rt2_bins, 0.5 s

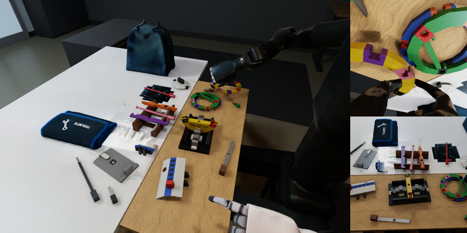R 435 -242 63, 35 -37 -86, 73 69 1, 18, tips 9 93 176, 9 132 187, -6 89 119, -24 94 123, -44 99 121. L 297 364 148, 79 -36 -49, 61 39 69, 63, tips -14 88 177, -13 171 180, 3 103 116, 23 104 115, 41 111 118. Camera 312 608 570, 28 -72 -63, -93 -36 0

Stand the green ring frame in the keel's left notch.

0 116 96 119 127 128 92 255 128 128 128 128 128 128 128 128 128 128 128 128 128 128 128 128 128 128 128 128 128 62 128 128 128 128 129 128 128 128 128 128 128 128 128 128 128
